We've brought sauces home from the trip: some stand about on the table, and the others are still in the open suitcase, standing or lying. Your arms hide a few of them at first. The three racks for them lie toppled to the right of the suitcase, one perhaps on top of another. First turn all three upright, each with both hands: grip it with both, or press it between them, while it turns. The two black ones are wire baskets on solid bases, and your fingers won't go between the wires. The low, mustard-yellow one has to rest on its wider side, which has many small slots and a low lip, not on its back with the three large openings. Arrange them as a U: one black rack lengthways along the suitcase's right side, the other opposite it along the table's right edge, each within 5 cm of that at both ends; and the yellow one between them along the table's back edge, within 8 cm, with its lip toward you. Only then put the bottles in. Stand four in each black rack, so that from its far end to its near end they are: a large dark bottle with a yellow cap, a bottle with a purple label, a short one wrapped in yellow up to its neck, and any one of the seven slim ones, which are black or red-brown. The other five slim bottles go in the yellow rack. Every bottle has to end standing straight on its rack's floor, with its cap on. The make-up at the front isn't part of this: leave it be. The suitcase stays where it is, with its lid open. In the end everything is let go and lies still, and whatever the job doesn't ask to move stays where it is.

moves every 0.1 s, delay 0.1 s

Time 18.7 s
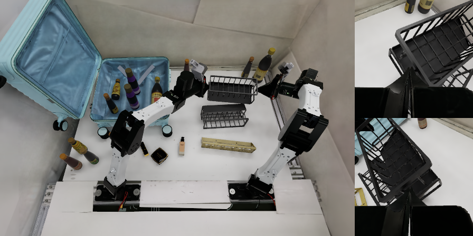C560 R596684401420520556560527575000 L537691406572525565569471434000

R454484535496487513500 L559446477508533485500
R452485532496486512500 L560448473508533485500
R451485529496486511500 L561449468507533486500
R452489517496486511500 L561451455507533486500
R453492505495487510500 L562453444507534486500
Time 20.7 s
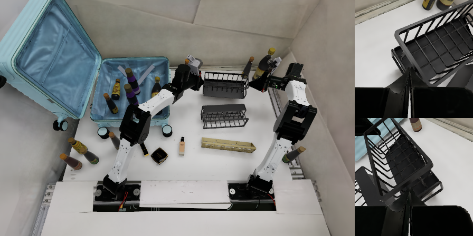C560 R592695417418519553556534575000 L533704422570530565571471436000

R453530497501486507500 L571482439512535481500
R453526497500486507500 L572480438512535482500
R464529502500490504500 L560490446508530485500
R474537504500493500500 L548503454505526489500
R477535508499494499500 L545504459503524491500
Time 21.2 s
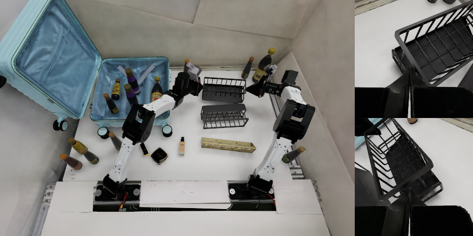C560 R592706417418519554557533575000 L534716423571528565571471435000

R480531513500495498500 L542502467502523492500
R481521512501495498500 L540489471504521491500
R481511511502495499500 L536488472503519492500
R483505510503496498500 L532489474502517493500
R486506510503497498500 L528491476502516494500
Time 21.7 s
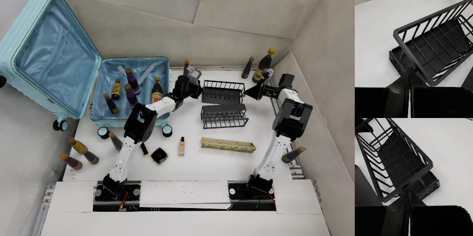C560 R593715420420522555560532574000 L535721423573528563569471433000

R490506510503497497500 L524493479501514495500
R493507509502498497500 L520494482501513496500
R497508510502500496500 L515497486501510497500
R502509511502501495500 L510499490500508498500
R512505511502501495500 L498495489500508498500
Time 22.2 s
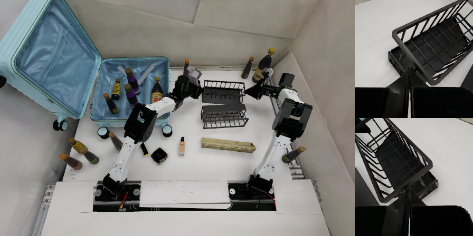C560 R593714421420522556560530574000 L535721423573527562568471433000

R522501510502501495500 L487491489500508498500
R524490510502501495500 L481478481500508499500
R523484505500502495500 L478461475500507501500
R513466500498504496500 L475435464503505503514
R505449499496506496500 L477418452506505505507
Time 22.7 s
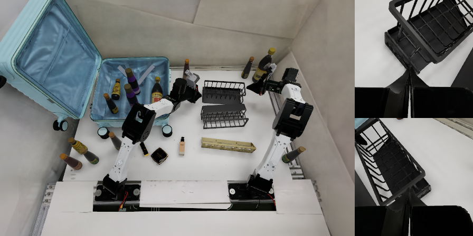C560 R596708423421523556561526575000 L531724417576533556565468431000

R496433499495508494500 L474431431505506510511
R492413501497510492500 L471453417502506514500
R479416503496515489514 L469479407498506518514
R467431502493519488507 L467495404496505521510
R449463504486528486513 L463499406496504522515
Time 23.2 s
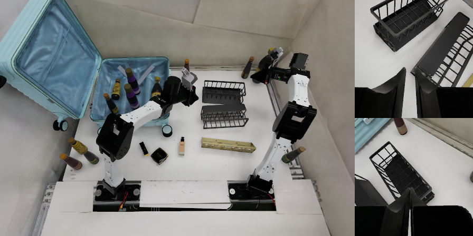C560 R593683423426528561567526570006 L522700391575539553564477426017

R440488508481536484500 L460497408497503523509
R436505513479544481516 L459494410497502522513
R438508518480549478510 L458495411497502522508
R446510518482552477517 L461500427496501520505
R455507517483554476510 L464506443496499518500
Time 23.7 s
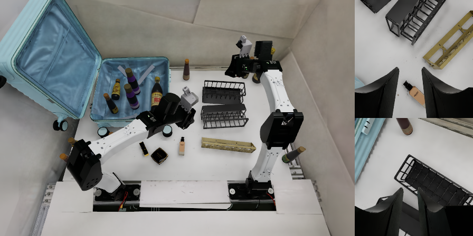C560 R557677421451555568587524543024 L513691357569554548562489423036

R472526518485550478510 L471514468496498515500
R485553514484546480500 L477518485496497512500
R503583505483538482500 L483516494497497508500
R511588505488532484500 L488512496498498505500
R515569507495524487500 L491509496498499503500
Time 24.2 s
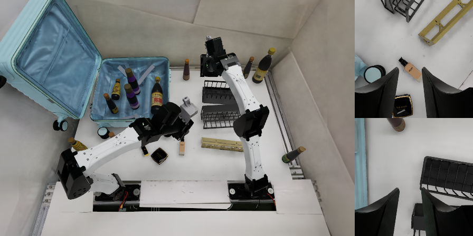C560 R535689423490575566599510503035 L507691346562563547563495423036

R511546515503519490500 L493508496
R507515521510513494500 L493507496
R505504522511509495500 L495504497
R507501518508507495500 L497500499
R509497517508507495500 L499497500
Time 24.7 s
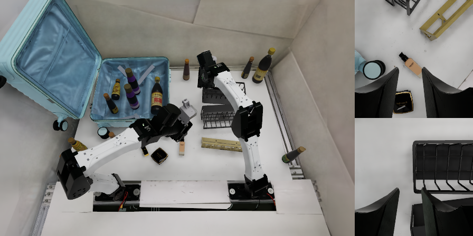C560 R537705421504580560599503489035 L505694345560566546564496423036

R510497516507506495500 L500497501
R509497516507506494500
R509498514506505495500
R507499511505504495500
R506500507503503497500
